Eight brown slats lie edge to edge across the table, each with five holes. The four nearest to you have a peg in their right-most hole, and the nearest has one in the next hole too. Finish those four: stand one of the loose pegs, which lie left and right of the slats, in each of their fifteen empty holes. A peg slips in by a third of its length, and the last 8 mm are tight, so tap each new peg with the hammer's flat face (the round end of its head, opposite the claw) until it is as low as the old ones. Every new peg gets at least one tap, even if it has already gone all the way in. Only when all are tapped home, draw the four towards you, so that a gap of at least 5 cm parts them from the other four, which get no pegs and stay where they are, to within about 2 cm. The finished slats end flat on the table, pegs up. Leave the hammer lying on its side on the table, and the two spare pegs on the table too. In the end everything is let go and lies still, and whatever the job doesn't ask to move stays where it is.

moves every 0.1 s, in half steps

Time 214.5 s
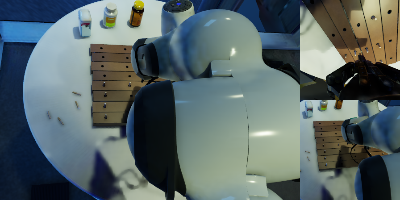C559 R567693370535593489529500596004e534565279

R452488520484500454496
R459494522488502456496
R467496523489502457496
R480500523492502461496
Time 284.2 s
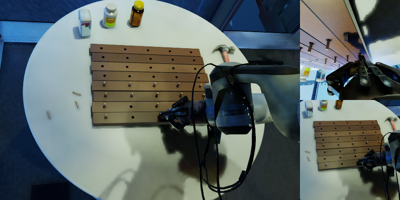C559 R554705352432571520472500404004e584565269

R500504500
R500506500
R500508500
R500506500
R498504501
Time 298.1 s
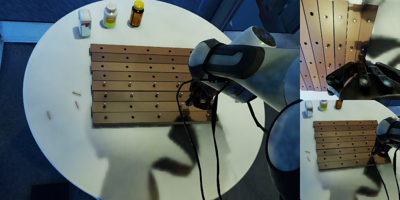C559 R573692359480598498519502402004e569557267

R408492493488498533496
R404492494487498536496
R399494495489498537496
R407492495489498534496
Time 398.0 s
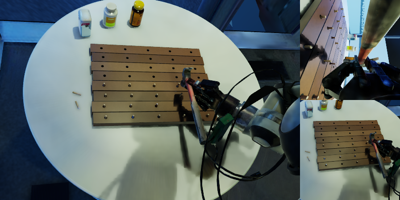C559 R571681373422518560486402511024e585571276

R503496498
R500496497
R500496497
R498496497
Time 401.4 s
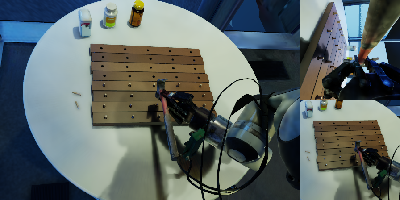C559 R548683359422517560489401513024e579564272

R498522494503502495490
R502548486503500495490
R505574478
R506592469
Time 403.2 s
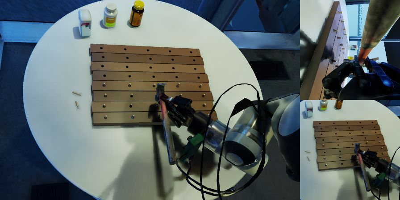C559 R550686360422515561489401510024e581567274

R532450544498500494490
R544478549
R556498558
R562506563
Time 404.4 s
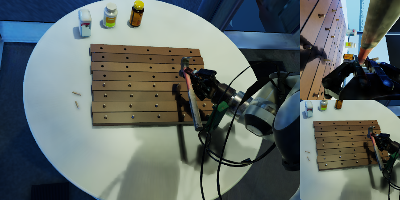C559 R569682383424517563487401511024e585574279

R503562488499494498490
R507578479500494497490
R509592473502494499490
R511598469503494498490
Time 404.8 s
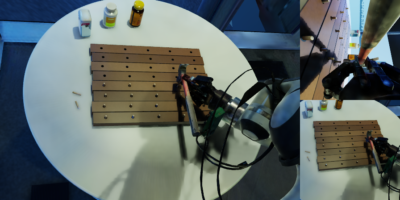C559 R570690381424517563488402513024e587578282

R511574476503494498490
R511552481503492498490
R505546481501494494490
R501546479499494493490
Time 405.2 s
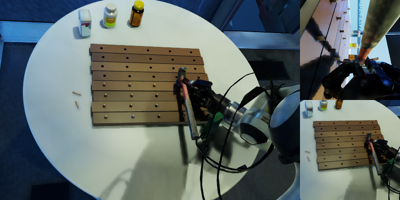C559 R570692381423514563490401511024e589581283

R501546482498494491490
R502546486498494491490
R499504498498494491490
R496462508498494491490
R494436512498494491490
R492416509498494494490
R495434497497494492490
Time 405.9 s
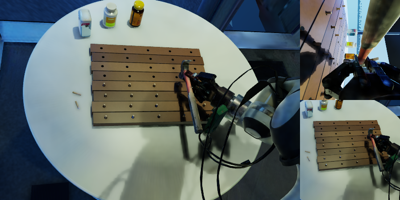C559 R571684384423514562489401509024e588578281

R498462484495494494490
R502490473495496494490
R505506468496496495490
R510510467495496497490
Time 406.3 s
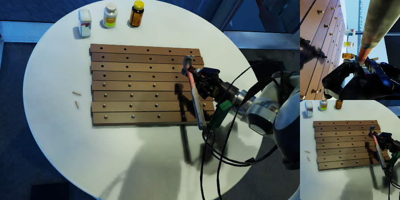C559 R572680384423515562488401510024e586575279

R508508471498496497490
R504504476
R498502478
R495502481498494497490
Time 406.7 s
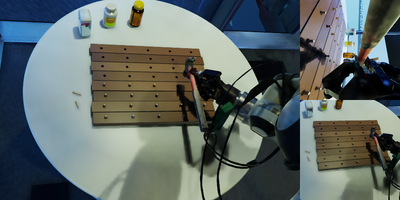C559 R573681383423516562488401511024e587575279

R495502481498494497490
R496500482
R496496488
R495494494
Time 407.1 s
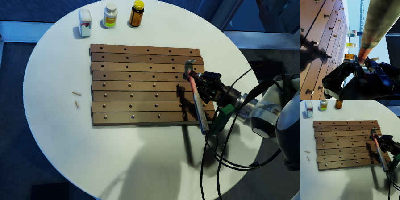C559 R573682381423518561486402511024e587574279

R495494497
R496496498
hold
hold
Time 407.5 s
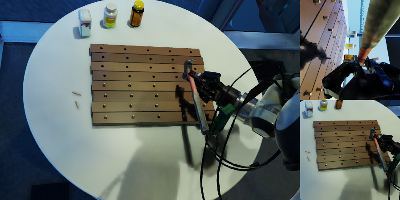C559 R572681380422518560486402511024e586573278

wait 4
R498502471
R495502442
R495500430
R494496415
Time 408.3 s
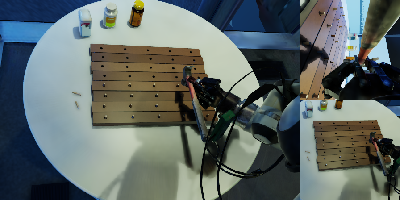C559 R572682374422518559488402513024e586572277

R494492405506502498490
R493490414506502498490
R494498438505502496490
R497508467505502496490
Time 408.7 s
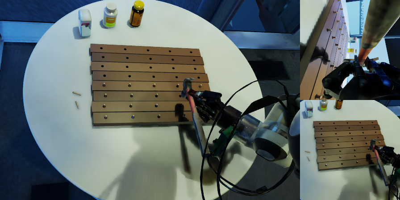C559 R571683363422518560488402513024e586568273

R497516487506500495490
R498520497506500495490
R504546492505500496490
R506572485
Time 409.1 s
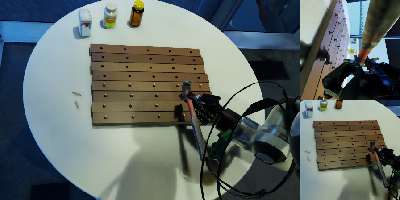C559 R570684361422518560488402513024e586569273

R511596479
R514610476
R514586486506500498490
R513556497506500498490
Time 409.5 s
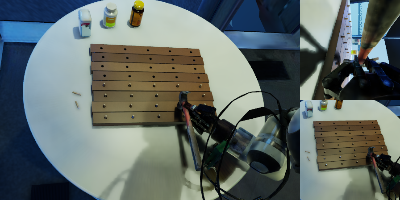C559 R570692357422515561490401511024e590574276

R512552496501500494490
R508552491498500491490
R514552499498500491490
R519552508498500491490
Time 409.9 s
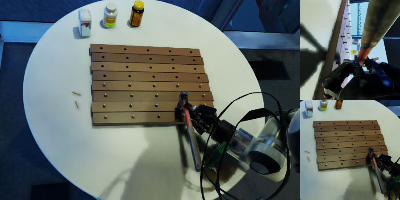C559 R570692357422514561490401510024e590575276

R515552509498500491490
R509552511498500491490
R506510521497502492490
R504468530497502492490
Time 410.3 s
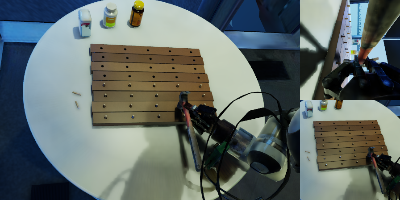C559 R571692357421514560490401510024e590574276

R502438534497502492490
R500414536497502492490
R504432525499502493490
R507460509498502494490
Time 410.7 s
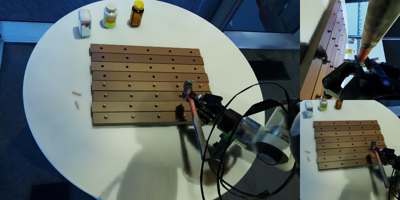C559 R571681361421515560489401509024e587569273

R513490497498502494490
R517508492496502495490
R521514491496504495490
R521512494496504495490
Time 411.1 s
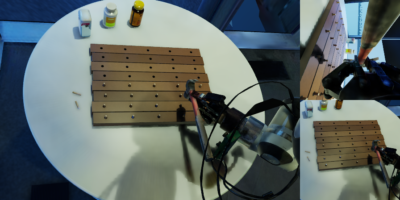C559 R573680360421515560488401510024e586567271

R516510498496504495490
R511510501
R507508502
R507508502
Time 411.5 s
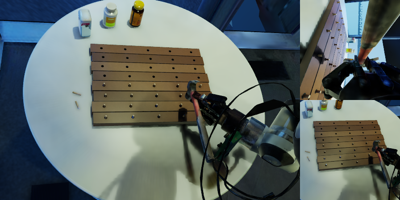C559 R574680360422516560488401510024e586567271

R507508502
R505506503
R502502503
hold
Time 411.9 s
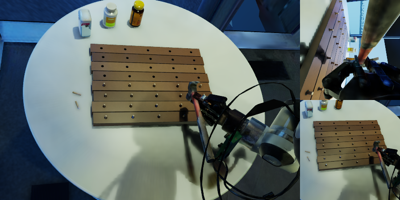C559 R574681360423518561487402512024e586567271

hold
hold
hold
hold
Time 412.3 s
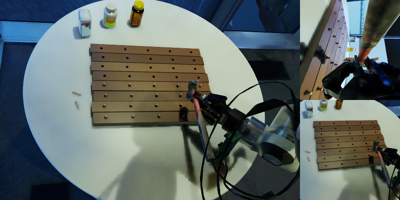C559 R574681360423518561486402512024e586567271

hold
hold
R475502517
R452500536
R431500552
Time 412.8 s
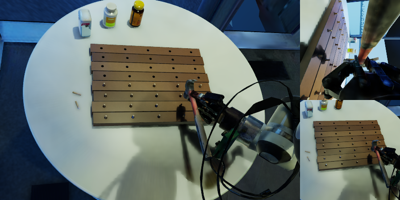C559 R571681362422518560486402511024e586567271

R445500546
R441502551
R442502556
R436500564
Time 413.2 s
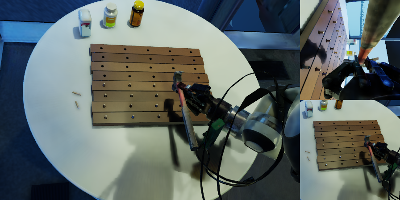C559 R561681368422518559486402512024e582567273

R451502551
R448502554
R446502561
R438502570
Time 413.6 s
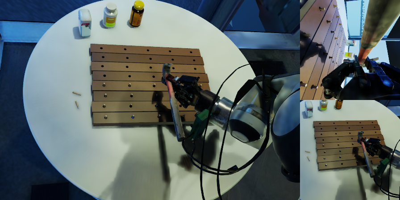C559 R552680374422518559486402512024e579567276

R452504558
R471518544
R494532531
R509538524
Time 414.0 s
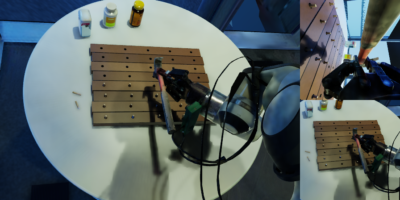C559 R546680378421519559485402512024e577567277

R510542523502504503490
R513564513504504502490
R515584503504504502490
R518600494506504501490
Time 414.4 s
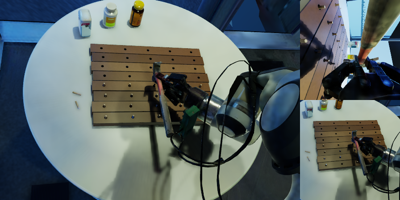C559 R546687377422520559485402514024e578571280

R520610490507504502490
R516584498507504502490
R513554507507502502490
R511552501
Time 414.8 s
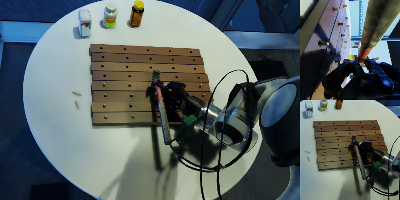C559 R547692375421516560488401511024e582575282

R509552495
R514552504
R519552511
R514552514
R508552517
R505510526
R501468537
R501440540
R496414537
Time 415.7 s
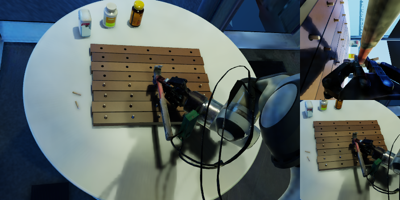C559 R548688378422517560487401511024e581574281

R524432524
R547460511
R560488499
R552506495
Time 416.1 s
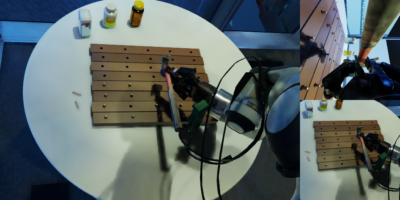C559 R553680380423519560485402512024e579569278

R548510496
R538506500
R534504504
R531502506504498505490
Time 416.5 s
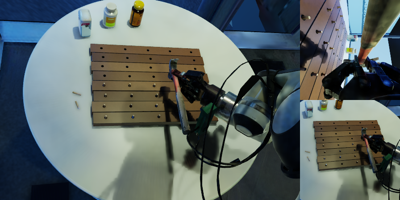C559 R559681379424521561484402513024e581569277

R528502506505498506490
R525502506503496508490
R522504505503496508490
R522506505502496506490
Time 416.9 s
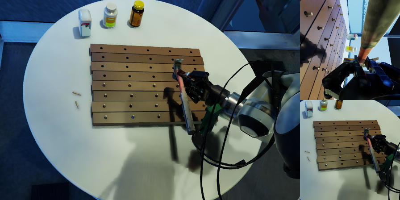C559 R563680379424520561484402513024e582569276

R521508507502496506490
R515508506503496508490
R511508507505496506490
R506508508505496506490
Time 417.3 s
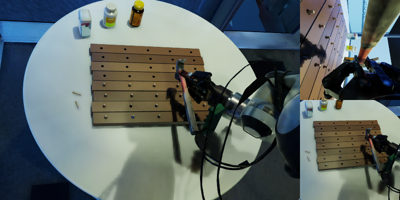C559 R565680379424520561484402513024e582569276

R503508508505496506490
R503508508505496506490
R503508508504496505490
R504510505
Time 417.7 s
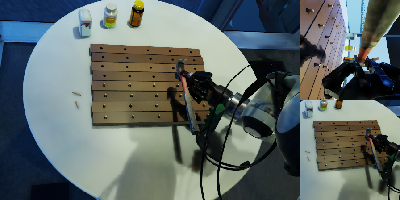C559 R565680379423518561486402512024e583570277

R501510504
R498506504
R495502504
R496498501
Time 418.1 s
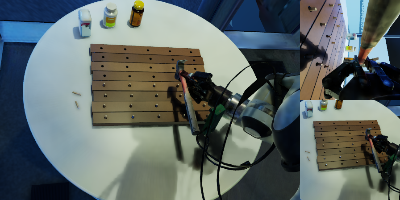C559 R565681380422517560487402511024e584572278

R497496500
R500496497
R502496496
R502496496
R500496497
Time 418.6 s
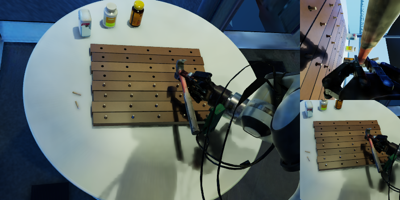C559 R565681380422518560486402511024e584572279

R500496497
R500496497
R500496497
R500496497
R499496496
R503498500501502494490
R507500502503500488490
R522502518505500473490
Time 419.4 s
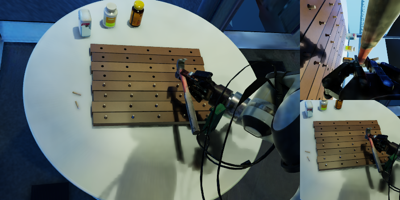C559 R566680380422518560484402509024e583571278

R538506531505500461490
R554508549506498452490
R564506564506498449490
R552506556505498461490
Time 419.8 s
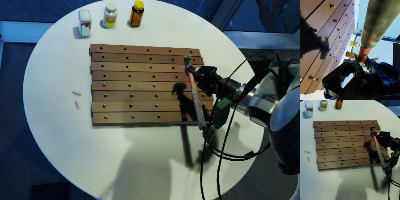C559 R573680386427532561464407505024e580569277

R557510559505498461490
R562516563505498458490
R555520553503498465490
R558520561504498463490
